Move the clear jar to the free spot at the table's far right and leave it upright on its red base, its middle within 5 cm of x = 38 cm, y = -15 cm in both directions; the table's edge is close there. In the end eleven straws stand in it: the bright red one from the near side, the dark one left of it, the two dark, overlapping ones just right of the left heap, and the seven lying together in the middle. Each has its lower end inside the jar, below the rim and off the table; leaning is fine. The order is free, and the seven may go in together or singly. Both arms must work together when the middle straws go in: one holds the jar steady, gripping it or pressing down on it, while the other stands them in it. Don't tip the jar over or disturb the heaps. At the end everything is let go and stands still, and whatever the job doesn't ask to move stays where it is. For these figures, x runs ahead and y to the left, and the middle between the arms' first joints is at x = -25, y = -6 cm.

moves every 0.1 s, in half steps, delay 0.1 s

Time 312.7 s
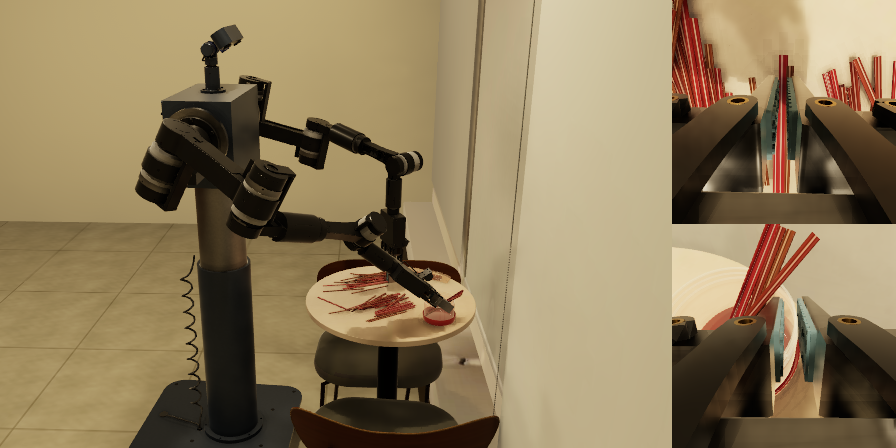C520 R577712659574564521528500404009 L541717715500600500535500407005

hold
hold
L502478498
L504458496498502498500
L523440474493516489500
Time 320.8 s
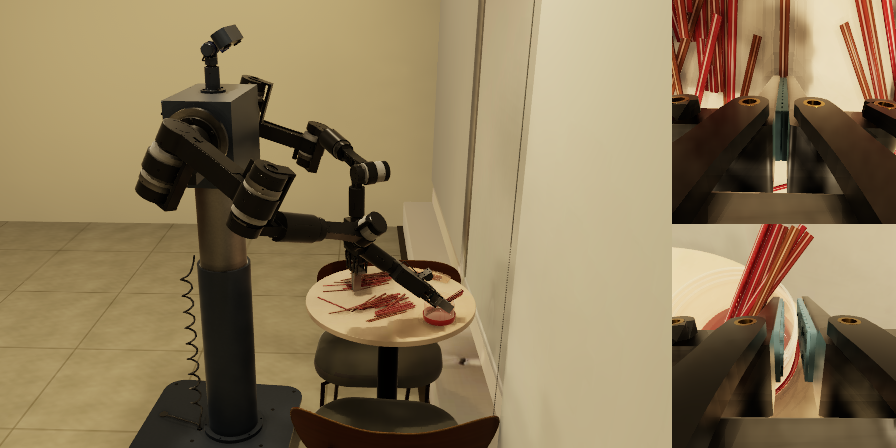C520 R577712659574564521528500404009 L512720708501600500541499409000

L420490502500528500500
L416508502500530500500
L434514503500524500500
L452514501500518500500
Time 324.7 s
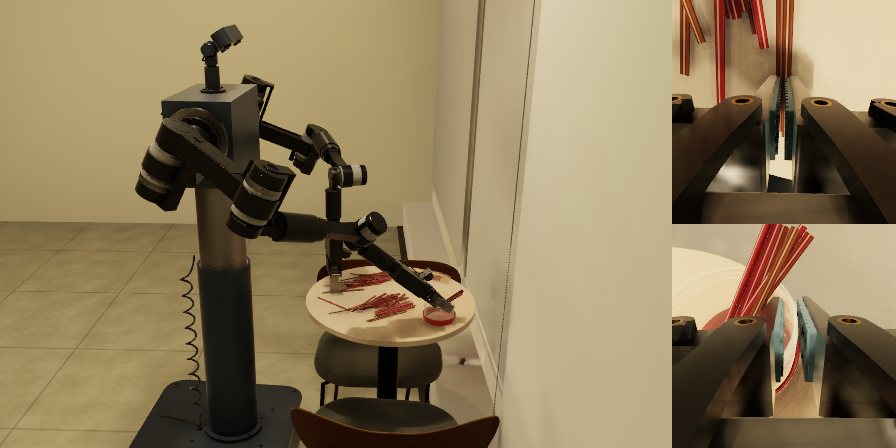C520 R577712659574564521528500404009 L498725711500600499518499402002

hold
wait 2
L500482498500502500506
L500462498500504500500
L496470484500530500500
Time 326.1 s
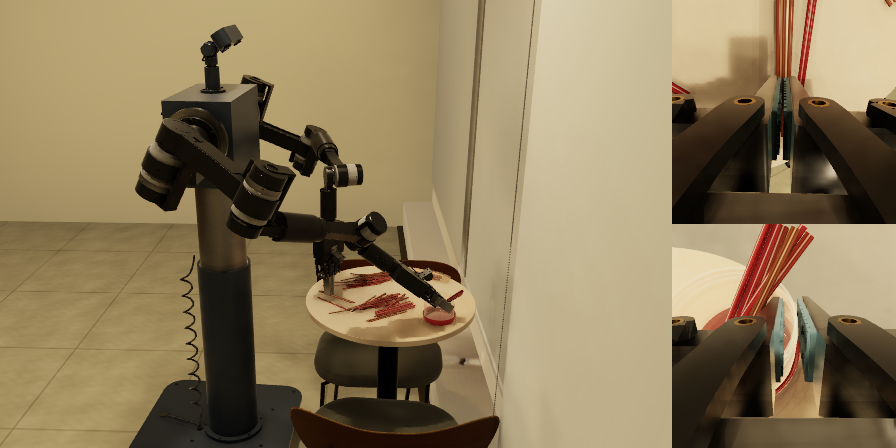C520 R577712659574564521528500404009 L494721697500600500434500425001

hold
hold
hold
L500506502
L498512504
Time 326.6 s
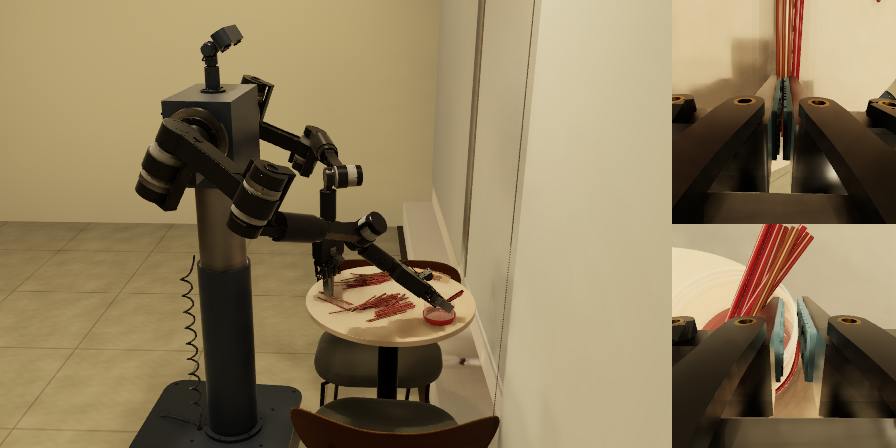C520 R577712659574564521528500404009 L494721697500600500433500426001

L496512504
L498512504
L500508502500500500523
L500502502500500500523
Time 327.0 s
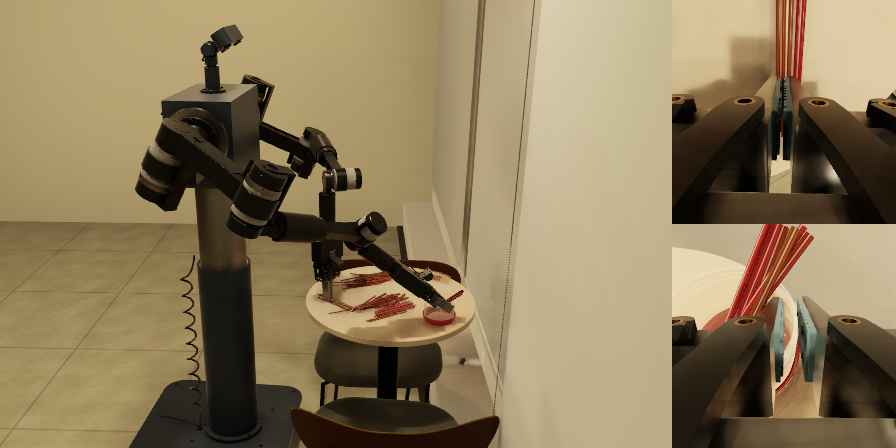C520 R577712659574564521528500404009 L493723698500600500433500426006

L500500500500500500517
hold
hold
hold
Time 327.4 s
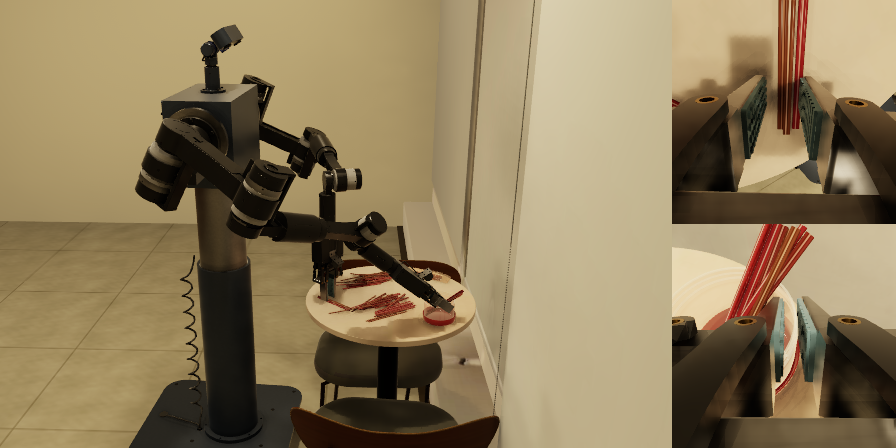C520 R577712659574564521528500404009 L493724698500600500433500426023

hold
L497500494
L497500490
L497504494
L498508498
L500506500
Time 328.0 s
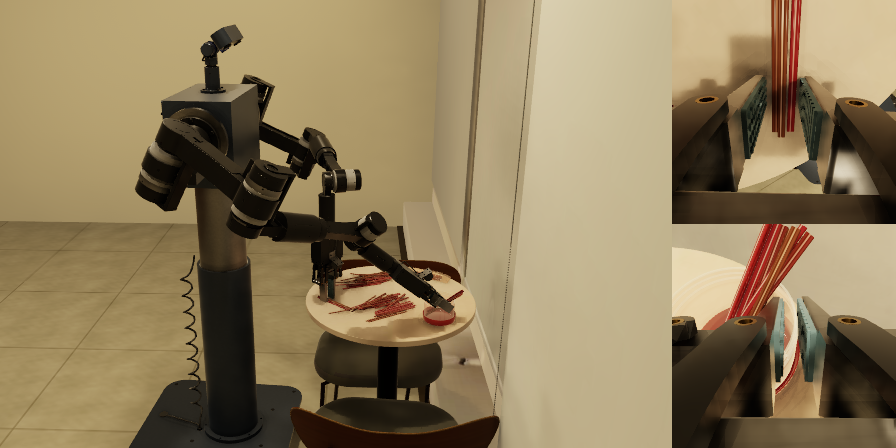C520 R577712659574564521528500404009 L493724697500600500433500426023

hold
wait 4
L500500500500500500495
L500500500500500500495
L500500500500500500491
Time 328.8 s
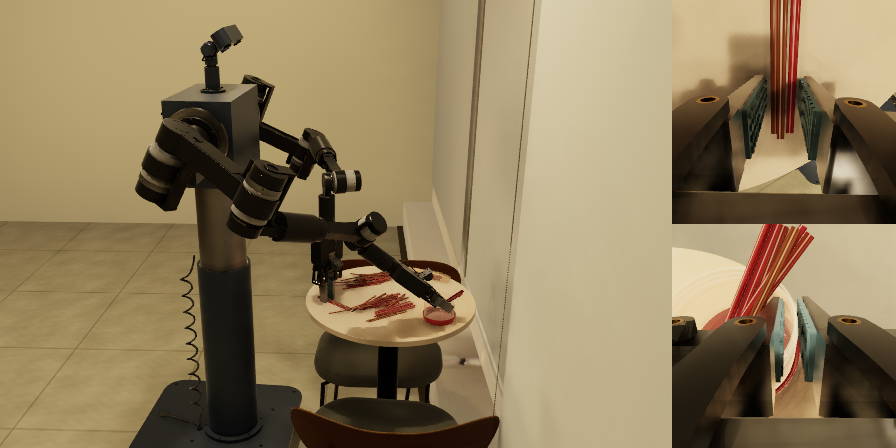C520 R577712659574564521528500404009 L493725697500600500433500426018

L500500500500500500492
L500500500500500500493
L500500500500500500495
L500500500500500500495
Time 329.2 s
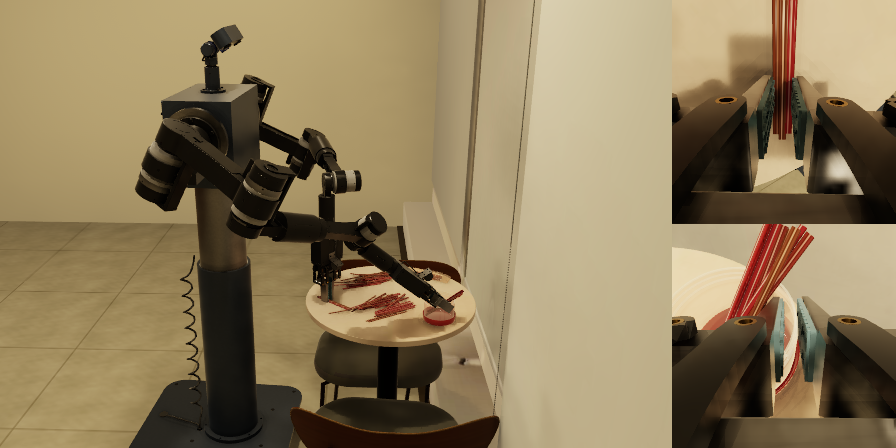C520 R577712659574564521528500404008 L493725697500600500433500426008

L500500500500500500495
L498500500500500500495
L500500500500500500495
L500500498500500500495
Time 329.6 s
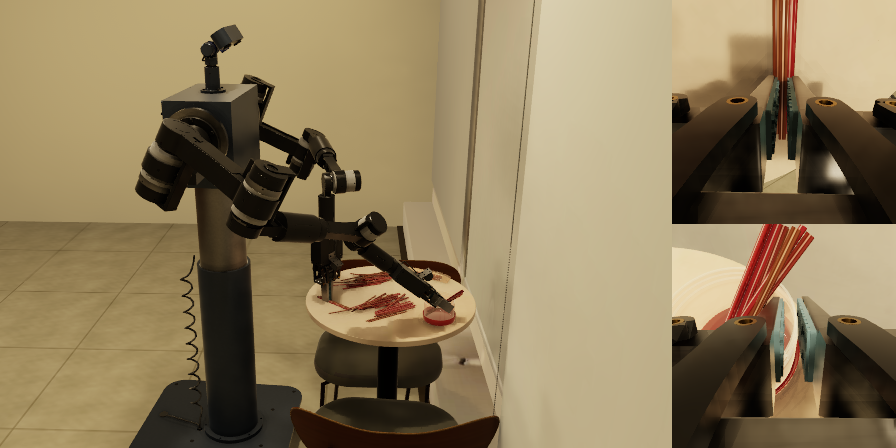C520 R577712659574564521528500404008 L493725697500600500433500426006

L498486500500500500506
L500472500
L502466500
L500464500
L500480500
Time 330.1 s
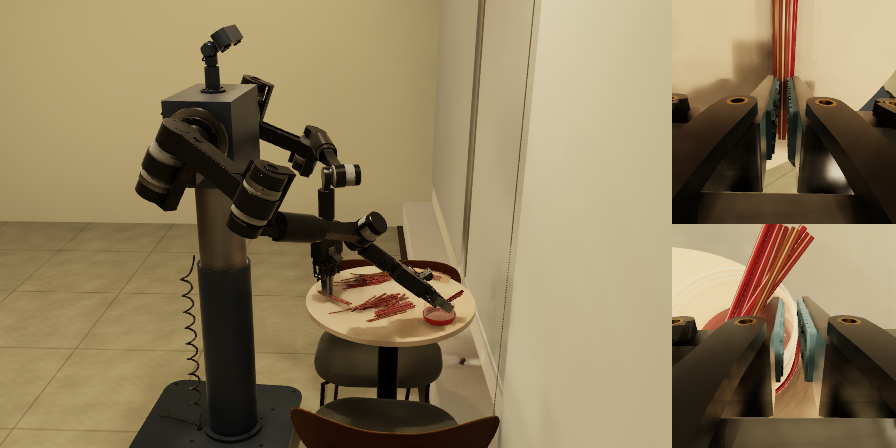C520 R577712659574564521528500404008 L493718697500600500432500426006

L500494500
hold
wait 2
L502478500500498500500
L504456500498496500500
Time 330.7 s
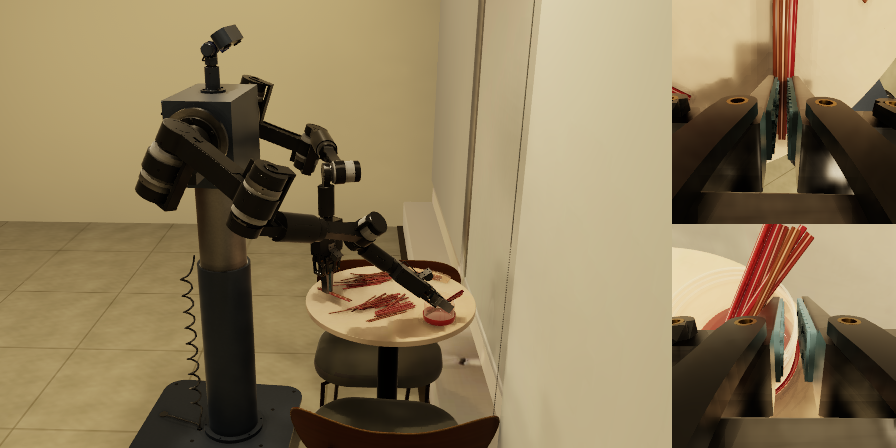C520 R577712659574564521528500404008 L493716697500600500433500426006

L525448493494474497500
L543448488491454493500
L557462484489444491500
L562478482487436493500
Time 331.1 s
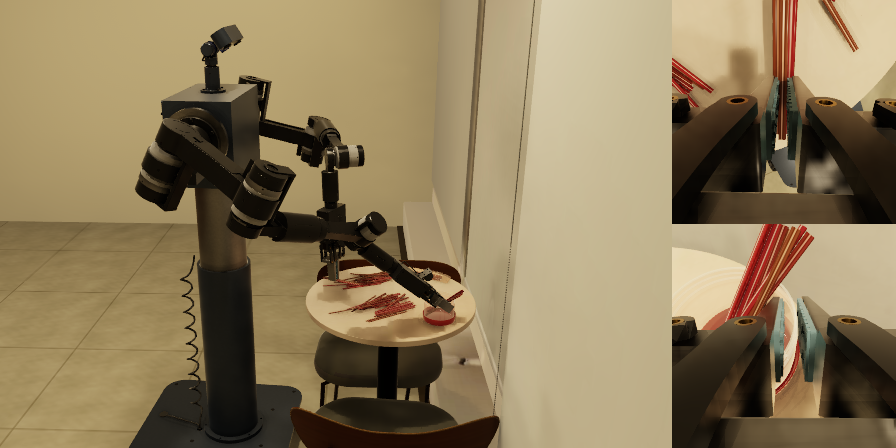C520 R577712659574564521528500404008 L501706694505600494460497409006

L564484481483434496500
L564484481483434496500
L564482481481434496500
L564482481480434498500
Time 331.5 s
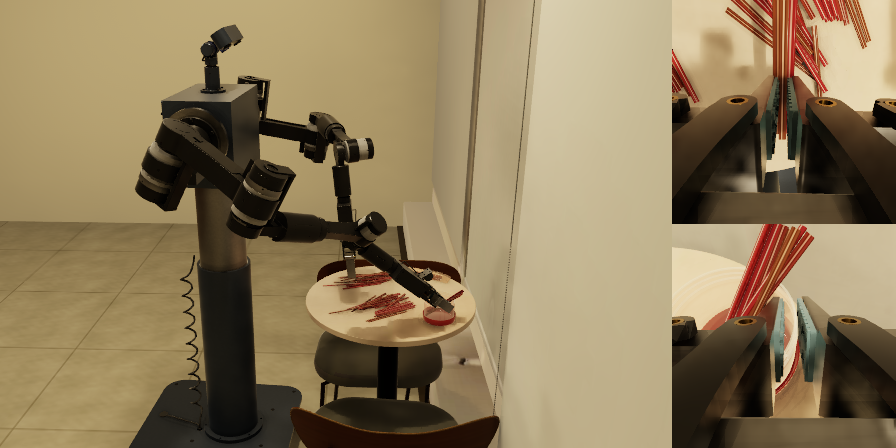C520 R577712659574564521528500404008 L514702690513598486512484402006

L564484481478436500500
L564484481478436500500
L565482483476436502500
L564482481474438503500
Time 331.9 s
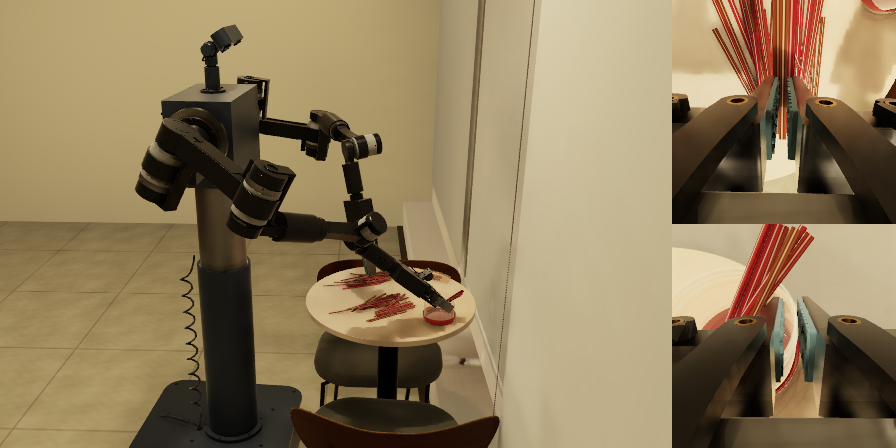C520 R577712659574564521528500404008 L528698685521595478558469425006

L564484481474438505500
L562484482473438507500
L562484482471440507500
L564482481469440509500
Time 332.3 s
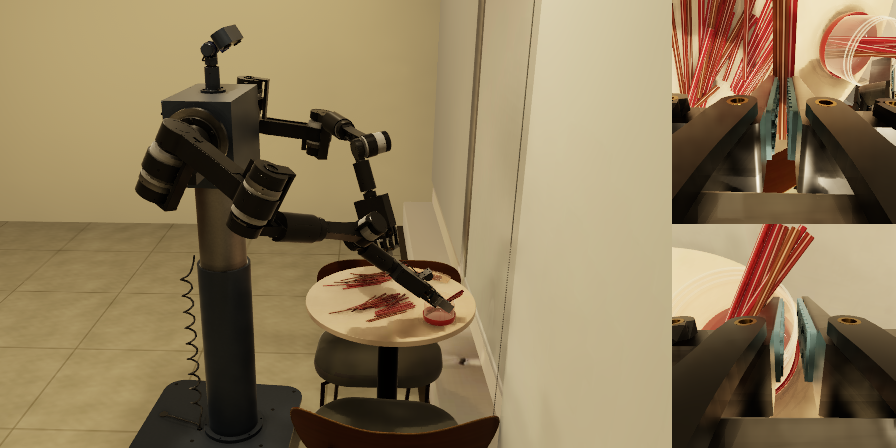C520 R577712659574564521528500404008 L542695681529591470587462469006

L564482481467440511500
L564484481467442511500
L562484482465444512500
L562484482463444514500
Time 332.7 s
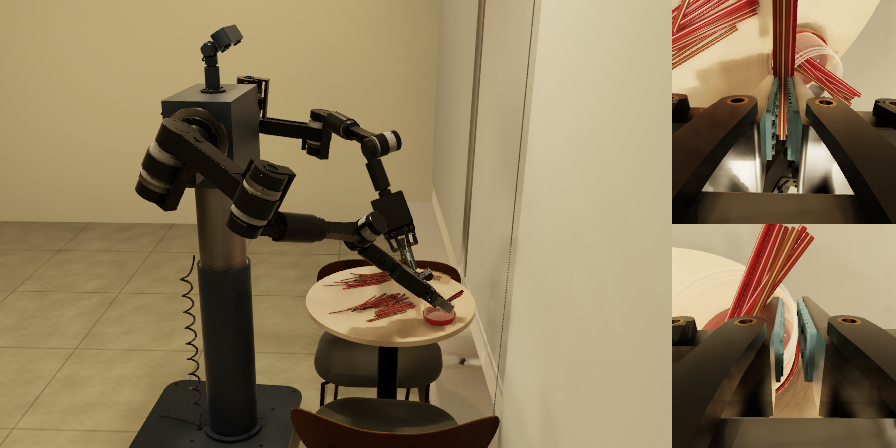C520 R577712659574564521528500404008 L557690677537585462593469522006

L564482481463444516500
L562482480463446516500
L558484472463454508500
L555486468462462502500
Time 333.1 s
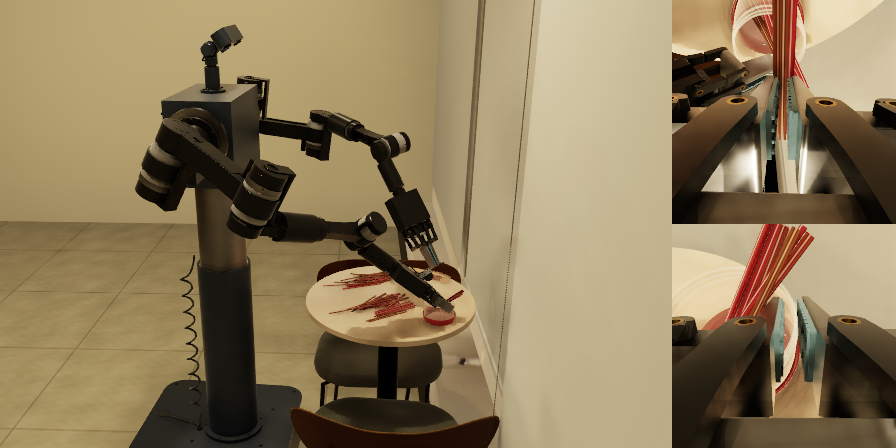C520 R577712659574564521528500404008 L571687672546577455576492565006

L544490461469476491500
L536492458474486480500
L521516468482492482500
L510540479489496487500
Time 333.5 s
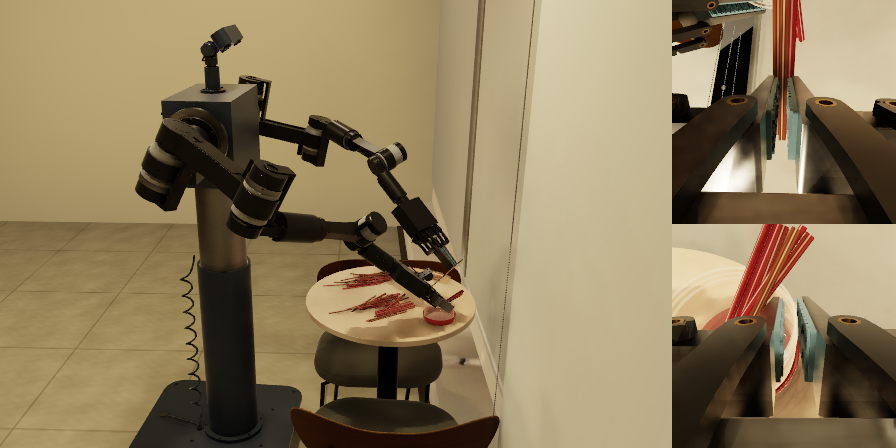C520 R577712659574564521528500404008 L579686665559562448565500576006

L501548490495500494500
L494550501
L494546503
L494542503
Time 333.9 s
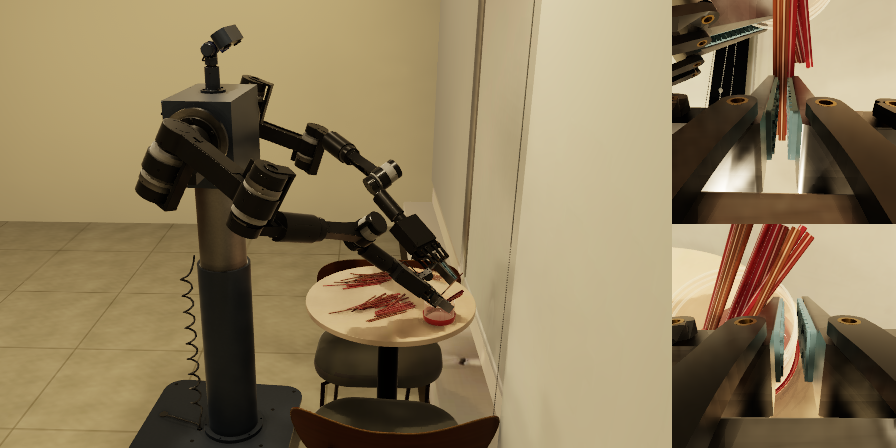C520 R577712659574564521528500404008 L579696664561559447565500576006

L496524502500500500517
L498506500500500500517
L500500500500500500513
hold
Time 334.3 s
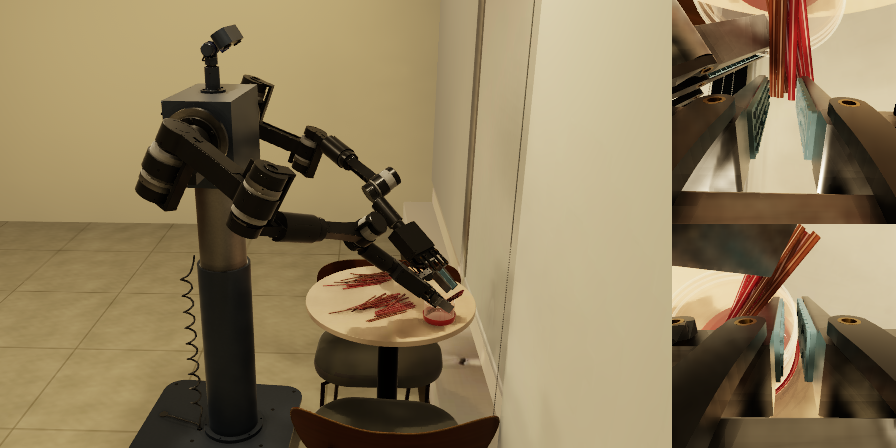C520 R577712659574564521528500404008 L578700664561559447565500576021

hold
hold
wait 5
R500500500500500500514 L489482509
R500500500500500500511 L480466518
